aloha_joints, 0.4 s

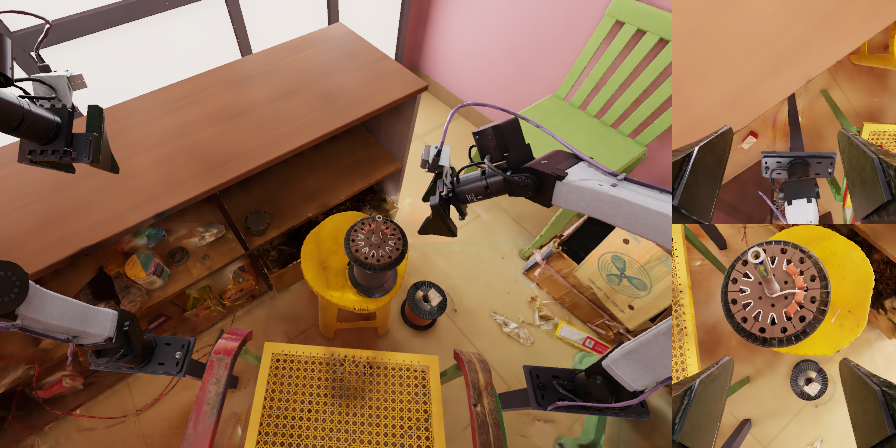R joints 35 99 77 -27 -38 -29, 304 -139 317, 8 80 -60, 98 -16 -8, 87. L joints 12 86 110 -88 6 10, 274 508 464, 46 -1 -89, 2 -100 2, 87. Camera -92 -2 883, 53 8 -84, 8 -100 -4
[0.208, 1.504, 1.919, -1.528, 0.103, 0.167, 1.00, 0.604, 1.730, 1.343, -0.463, -0.656, -0.509, 1.00]

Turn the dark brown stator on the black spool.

[0.208, 1.504, 1.919, -1.528, 0.103, 0.167, 1.00, 0.625, 1.805, 1.412, -0.428, -0.773, -0.611, 1.00]
